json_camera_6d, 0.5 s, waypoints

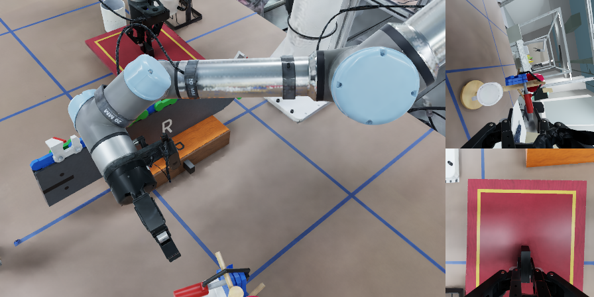R -242 -323 1362, -3 66 75, -80 44 -42, 19. L -84 170 705, 53 80 -29, 3 -36 -93, 44. Camera 904, 7 -66 -75
{"right": {"position": [-0.242, -0.323, 1.362], "rotation": [0.604, 0.609, -0.515, -0.797, 0.436, -0.418], "gripper": 0.019}, "left": {"position": [-0.084, 0.170, 0.705], "rotation": [0.848, -0.485, 0.212, 0.031, -0.355, -0.934], "gripper": 0.044}}

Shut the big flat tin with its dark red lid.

{"right": {"position": [-0.241, -0.320, 1.369], "rotation": [0.602, 0.611, -0.514, -0.798, 0.436, -0.417], "gripper": 0.000}, "left": {"position": [-0.084, 0.170, 0.705], "rotation": [0.848, -0.485, 0.212, 0.030, -0.356, -0.934], "gripper": 0.044}}
